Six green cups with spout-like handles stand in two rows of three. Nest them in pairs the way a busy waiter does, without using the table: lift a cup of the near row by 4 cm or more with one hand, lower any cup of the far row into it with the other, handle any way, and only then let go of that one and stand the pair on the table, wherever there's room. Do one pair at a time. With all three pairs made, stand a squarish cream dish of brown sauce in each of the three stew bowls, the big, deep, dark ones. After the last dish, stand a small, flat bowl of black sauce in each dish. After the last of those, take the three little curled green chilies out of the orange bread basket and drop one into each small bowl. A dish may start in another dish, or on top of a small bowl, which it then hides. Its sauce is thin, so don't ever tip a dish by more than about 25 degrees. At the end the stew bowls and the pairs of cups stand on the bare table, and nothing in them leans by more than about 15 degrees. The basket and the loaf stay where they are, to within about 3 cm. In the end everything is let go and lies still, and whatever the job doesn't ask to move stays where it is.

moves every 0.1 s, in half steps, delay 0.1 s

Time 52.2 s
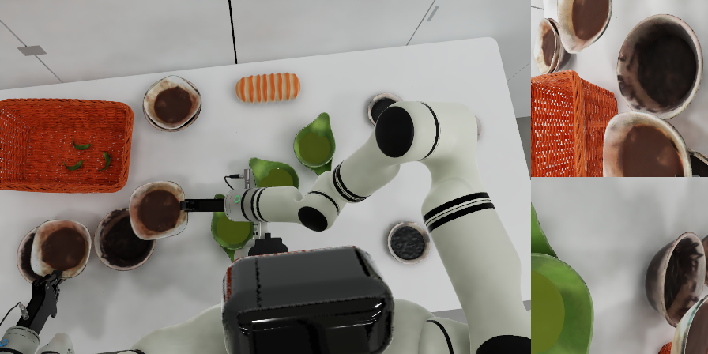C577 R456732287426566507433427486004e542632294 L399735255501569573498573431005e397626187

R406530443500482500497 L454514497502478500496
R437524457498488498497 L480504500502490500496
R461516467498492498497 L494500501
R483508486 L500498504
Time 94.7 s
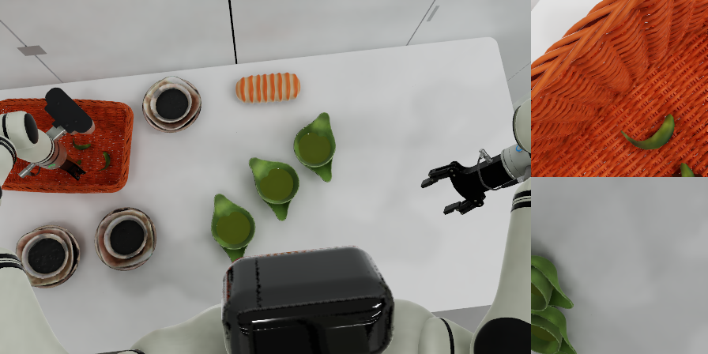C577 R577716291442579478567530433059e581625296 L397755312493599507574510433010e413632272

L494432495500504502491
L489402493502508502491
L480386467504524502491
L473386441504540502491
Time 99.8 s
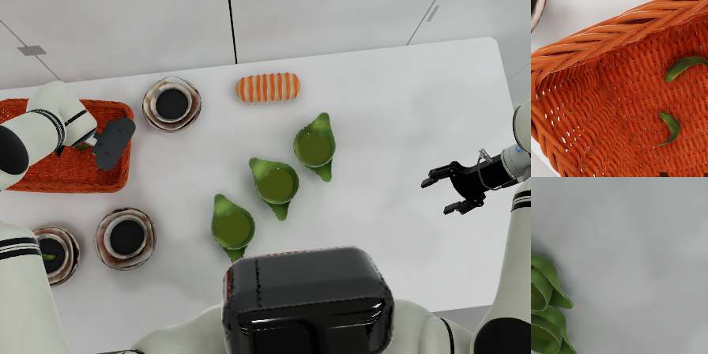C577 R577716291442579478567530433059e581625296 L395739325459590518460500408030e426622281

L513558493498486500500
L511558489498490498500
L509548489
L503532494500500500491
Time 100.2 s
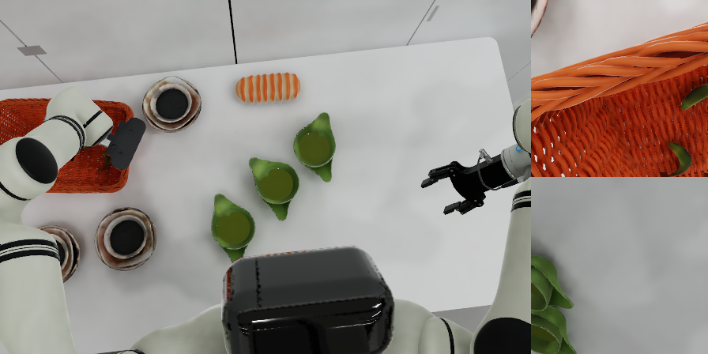C577 R577716291442579478567530433059e581625296 L397749325459590515467500406030e429632281

L504524496500500500491
L502516498500500500483
L500510498500500500488
L502506498500500500483
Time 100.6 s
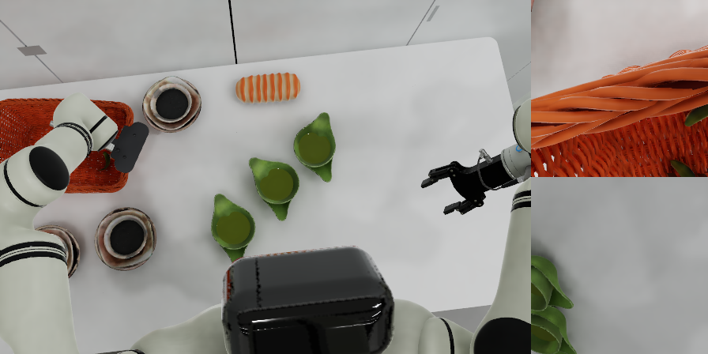C577 R577716291442579478567530433059e581625296 L397753324458590515467500406014e430637280

L502504500500500500489
L502502500500500500490
L502502500500500498490
L502490498500500498490
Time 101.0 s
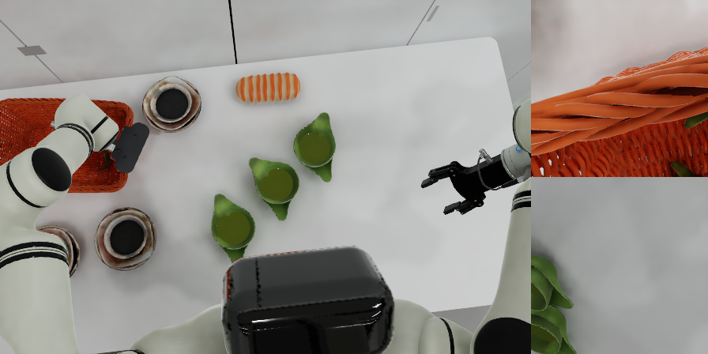C577 R577716291442579478567530433059e581625296 L397754324458590515467500406011e430637280

L502476498
L502444504500502500490
L498414514502504502490
L519398528502516502490
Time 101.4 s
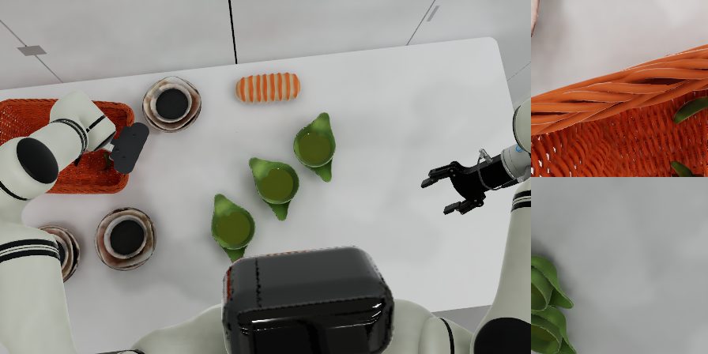C577 R577716291442579478567530433059e581625296 L399748322460591514466499406011e429629281

L540396537502526502490
L567410548504536502490
L582424556504544500490
L602454558502552500490
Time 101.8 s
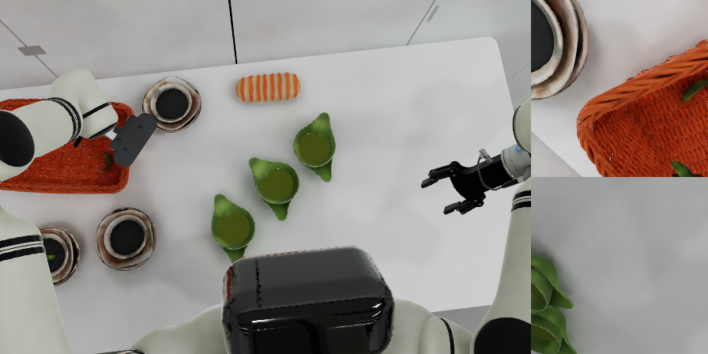C577 R577716291442579478567530433059e581625296 L410730329463590522447499415011e431612283

L608476561504552500490
L613506553500554500490
L613524551500554500490
L594538543500544500490e541538511
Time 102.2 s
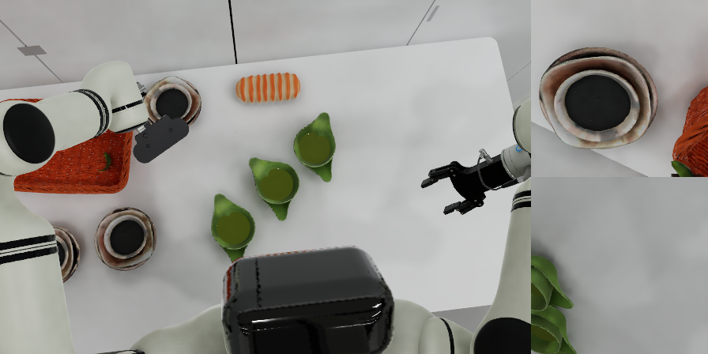C577 R577716291442579478567530433059e581625296 L431727340474590535419500441011e438610284

L581544533500538500490
L552536520500524500490
L531528508498514500490
L512512503500506500490
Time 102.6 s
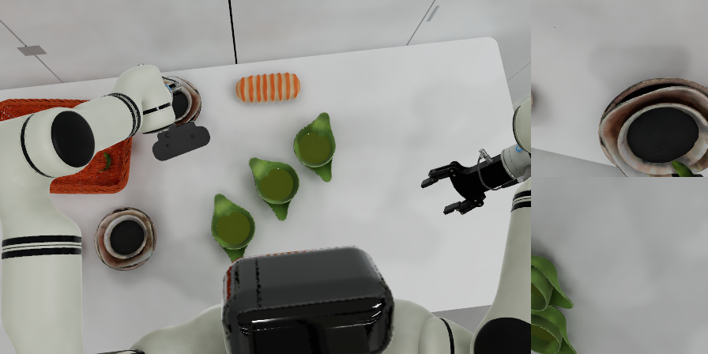C577 R577716291442579478567530433059e581625296 L445734347483590541408500462011e444617286

L504504500
hold
hold
hold
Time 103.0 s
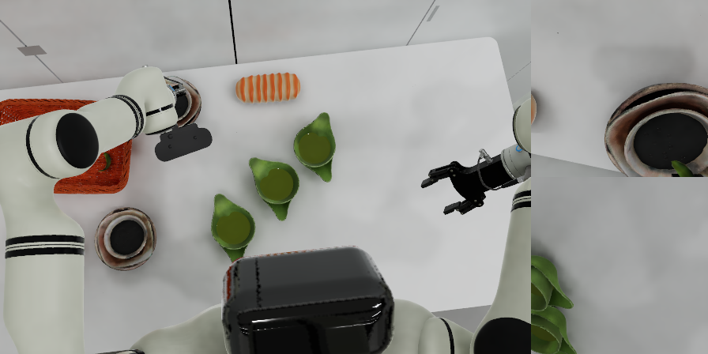C577 R577716291442579478567530433059e581625296 L447735347484590541407500463011e444619286

hold
L500510500
L500522500
L500534496
L500538496
L500532496
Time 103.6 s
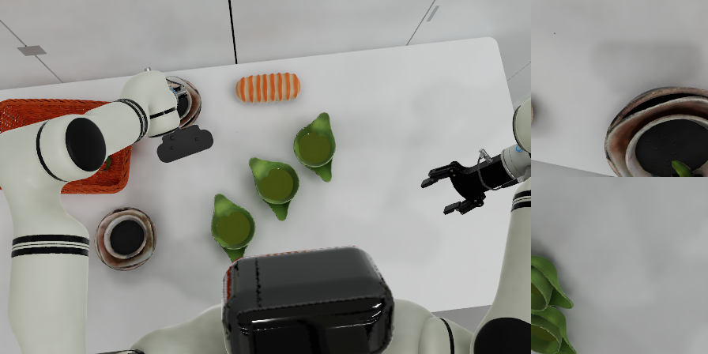C577 R577716291442579478567530433059e581625296 L447739348484590541407500463011e445623285

L500526496
L500514496498500500514
L501504494
L500498498500498498512
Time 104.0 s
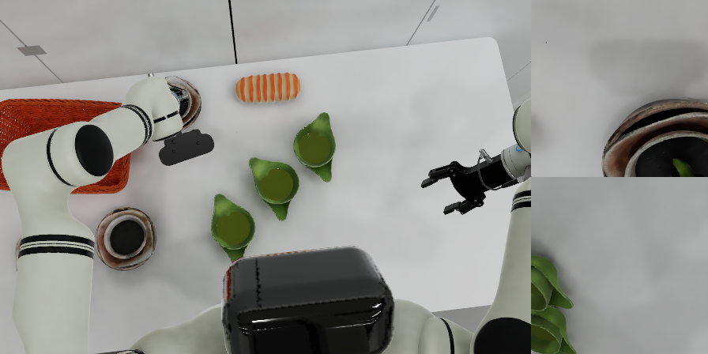C577 R577716291442579478567530433059e581625296 L447744347484590541407500464016e446627285

hold
L498484498
L501474490
L499454488500500500506
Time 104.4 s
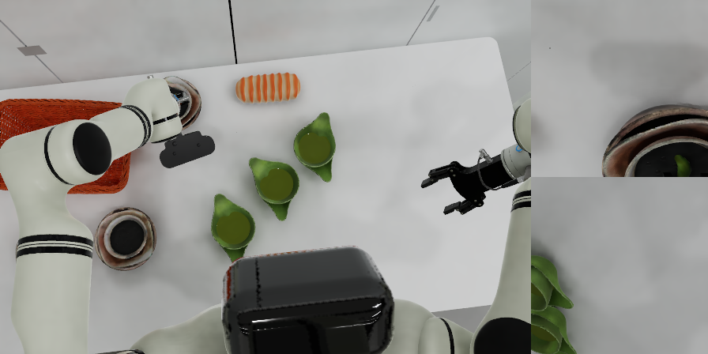C577 R577716291442579478567530433059e581625296 L447742345484590540407500463023e445624285

L496440481498500498506
L463432476495496489500
L433432472490492483500
L400446460485482476500
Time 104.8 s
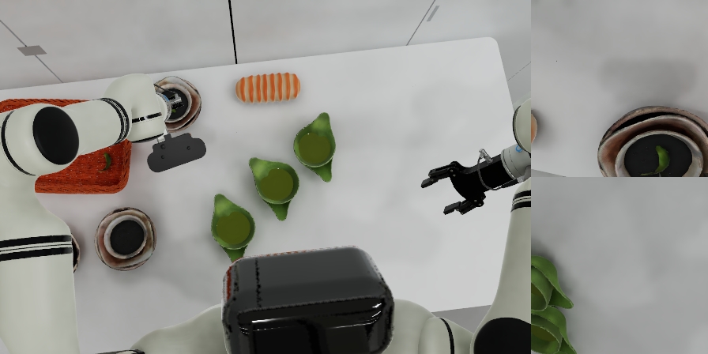C577 R577716291442579478567530433059e581625296 L445732339489593536407503464029e438613284

L385464447479476471500
L371498435477474471500
L373524431477474469500
L395548432477478475500
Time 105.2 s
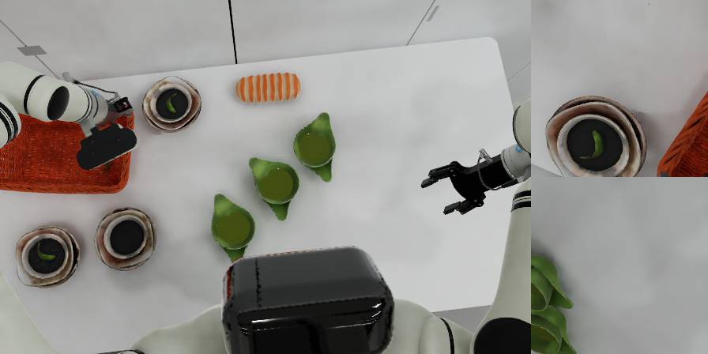C577 R577716291442579478567530433059e581625296 L425727330505597523412516454029e412612273

L418560440480480480500
L462550461488490485500
L479538471491494489500
L499516490497498494500
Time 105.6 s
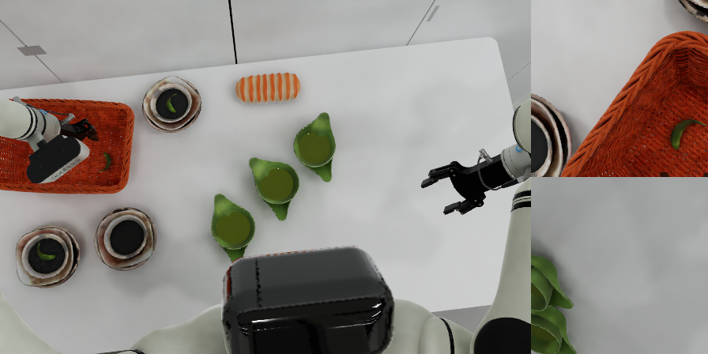C577 R577716291442579478567530433059e581625296 L409736321515598513419520444029e404625266

L501508492
hold
hold
hold
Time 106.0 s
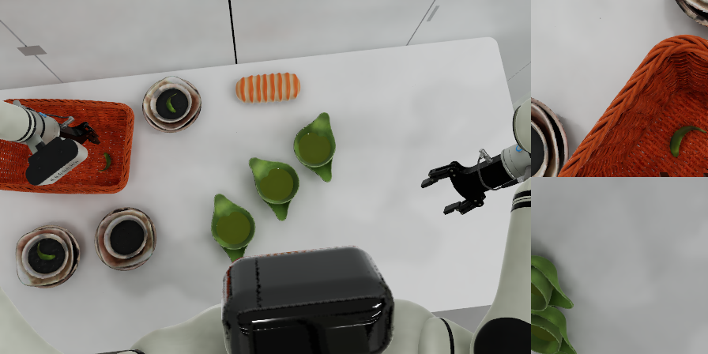C577 R577716291442579478567530433059e581625296 L409737320517598512420521443029e404628266

L505508491500508500500
L514516483500516500500
L522540482500518500500
L525562489500516500500
L523562493498508500500
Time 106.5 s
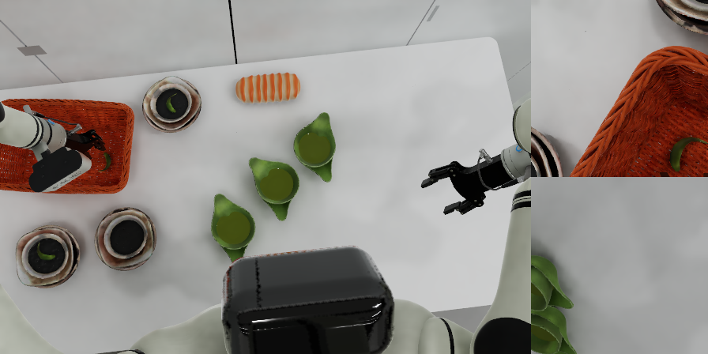C577 R577716291442579478567530433059e581625296 L411743318518598511415521452029e405631266

L518552498
L512538499498500498493
L511530495498500498493
L508522497500500498484
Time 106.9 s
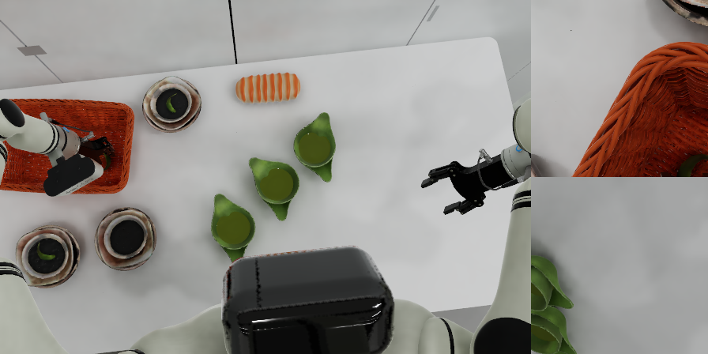C577 R577716291442579478567530433059e581625296 L413752317517598510413520454025e411641268

L504514496500500498487
L502508498500500498482
L502504498500500500488
L502504498500500500490
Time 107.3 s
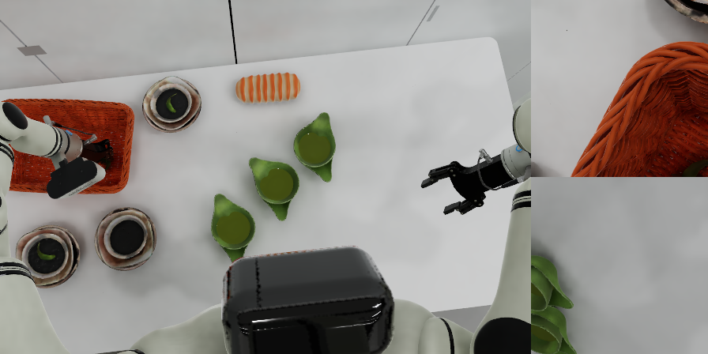C577 R577716291442579478567530433059e581625296 L413754317518598510413521454010e413644268

L502502498500500498490
L502488498498500500490
L502472498
L500434496500504500490
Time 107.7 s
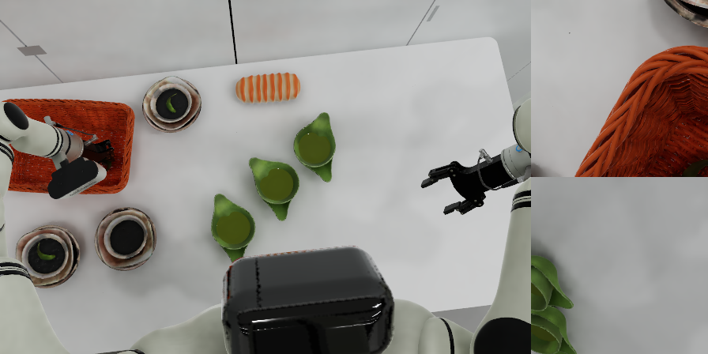C577 R577716291442579478567530433059e581625296 L415753316519598509414521454010e411641267

L493406495502506502490
L495392473504520502490
L506388450504534502490
L515410419502548502490
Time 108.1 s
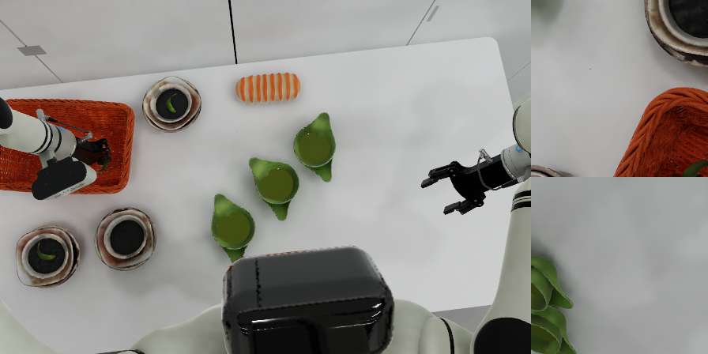C577 R577716291442579478567530433059e581625296 L418736311521598507409522465011e402624263

L521432406504558502490
L529474391502562502490
L531504389502564502490
L532532397500558502490
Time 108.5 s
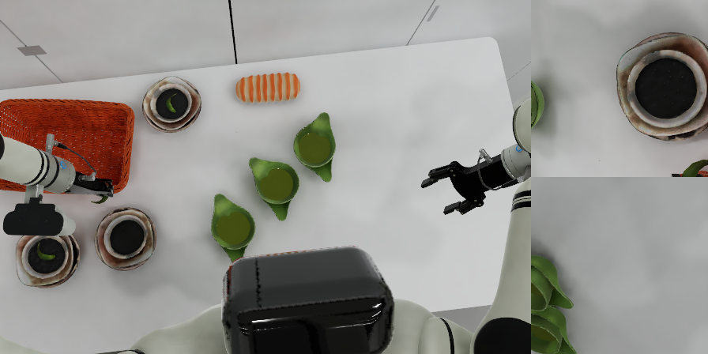C577 R577716291442579478567530433059e581625296 L425726290521598498403522508010e395610255

L528544415500548502490
L522538444500534500490
L516528466500520498490
L508514487500508500490
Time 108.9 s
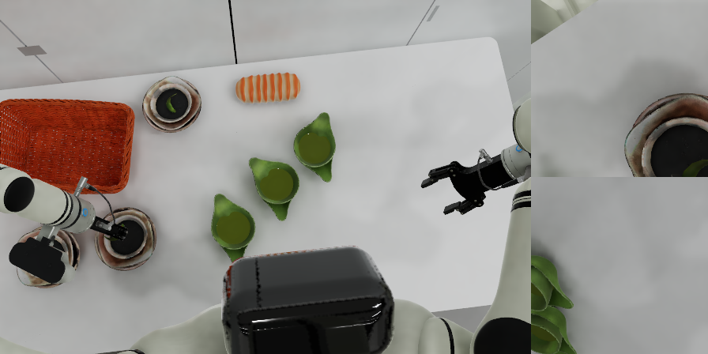C577 R577716291442579478567530433059e581625296 L430733275519598492409521537010e395611254

L503506492
hold
hold
hold
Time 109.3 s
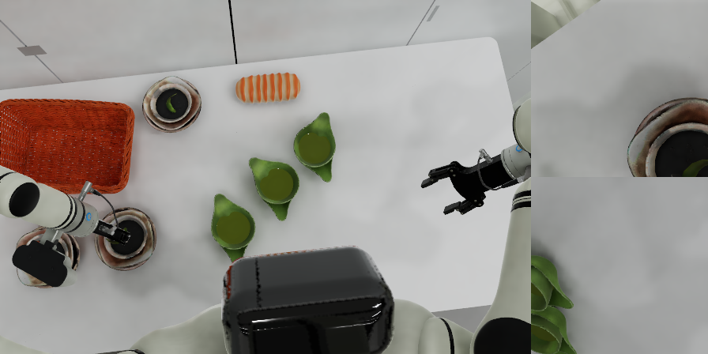C577 R577716291442579478567530433059e581625296 L431735273519598491410521538010e395613255

hold
L502510500
L502522500
L502532498
L500536496
L502530496
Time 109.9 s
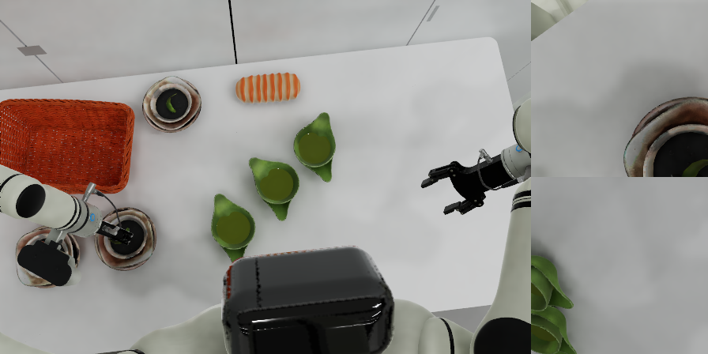C577 R577716291442579478567530433059e581625296 L431739274519598492410520539010e395616256

L502524496
L500512498500500498514
L500502498
L500498500500498500512
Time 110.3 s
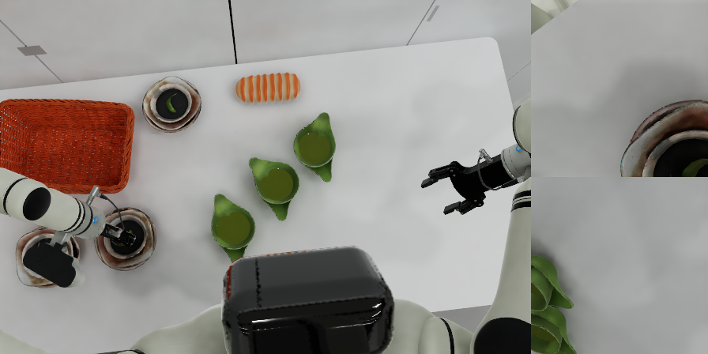C577 R577716291442579478567530433059e581625296 L431743273519598491410521539016e396619256

L498496502
L496484504
L493474505
L488456517
